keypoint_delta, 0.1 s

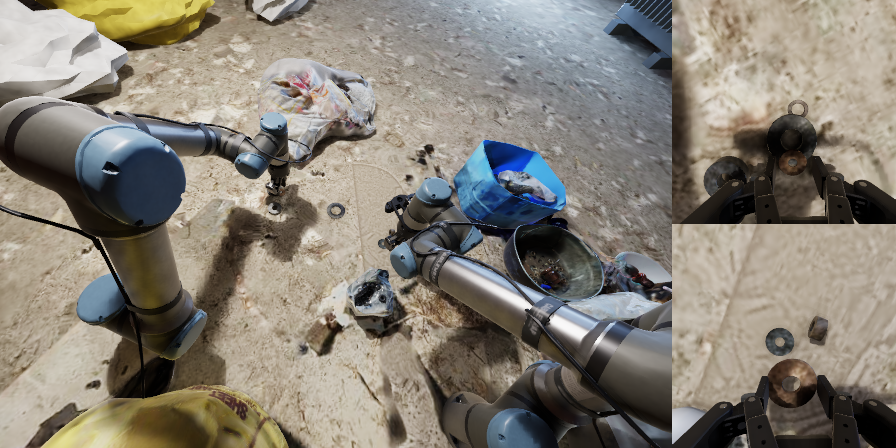R 291 794 369, 0 100 0, 88 0 47, 55. L -132 823 599, -5 100 3, 40 -1 92, 43. Camera 850, 9 87 48, 99 -10 0

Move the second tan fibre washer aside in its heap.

R500500500509500505491500495 L500504499502500504498500496
